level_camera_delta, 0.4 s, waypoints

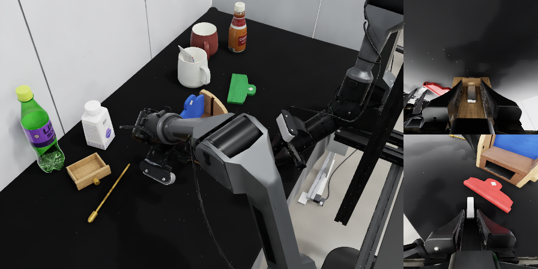R 170 776 664, -75 65 -12, -16 0 99, 24. L -47 755 667, 25 86 45, -86 -2 51, 36. Camera 787, 0 72 70, 100 0 0

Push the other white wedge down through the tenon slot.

R496496499499501502476 L502503499499502500464
